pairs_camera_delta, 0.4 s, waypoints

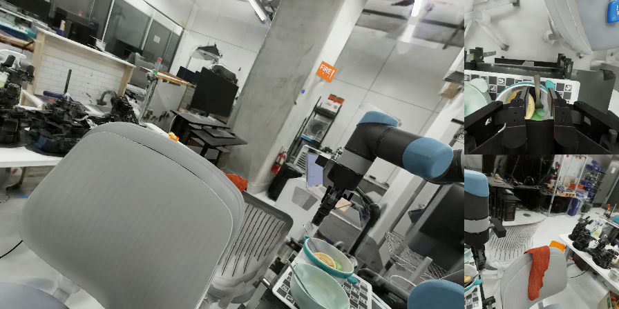R 238 171 620, -41 88 24, 45 -3 89, 26. Camera 520, 41 -88 -24

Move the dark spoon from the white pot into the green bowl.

position x=-24 y=+28 z=+11 rotation rx=+2.1 ry=-4.2 rz=-1.1 grip=-1
